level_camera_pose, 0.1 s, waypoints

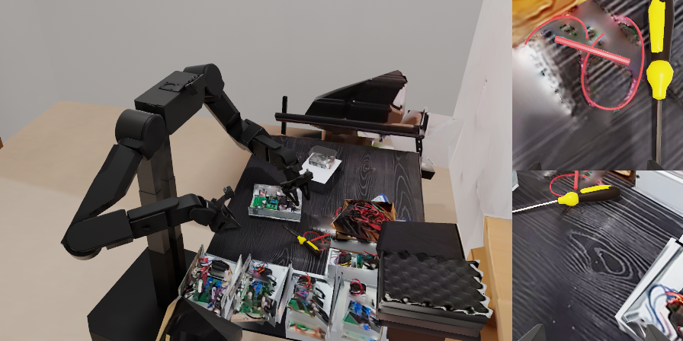R -69 1005 1175, 72 62 30, 38 0 -92, 49. L 175 1120 1438, 37 81 -46, -77 -1 -64, 53. Base. Camera 1244, 0 56 83, 100 0 0
R483751544572562530538500408049 L544780609537581454423499436053 B500500500

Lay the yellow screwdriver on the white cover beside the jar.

R483751544572563530538500408050 L542779603536580452421498438054
